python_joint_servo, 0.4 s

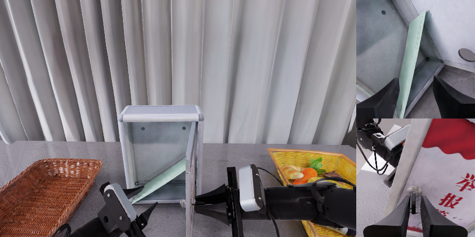R joints 7 96 -54 -90 -66 36, 322 -57 145, 22 95 -24, 94 -14 32, 13. L joints -25 98 -38 16 -47 18, 386 63 101, 80 -59 -13, -57 -66 -50, 45. Camera 20 -5 461, 92 -2 -38, -2 -100 0
right.servo_j([0.119, 1.683, -0.948, -1.567, -1.149, 0.625])
right.gripper.move(0.013)
left.servo_j([-0.429, 1.704, -0.658, 0.275, -0.824, 0.317])
left.gripper.move(0.045)

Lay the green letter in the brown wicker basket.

right.gripper.move(0.000)
left.servo_j([-0.444, 1.824, -0.747, 0.283, -0.918, 0.617])
left.gripper.move(0.046)
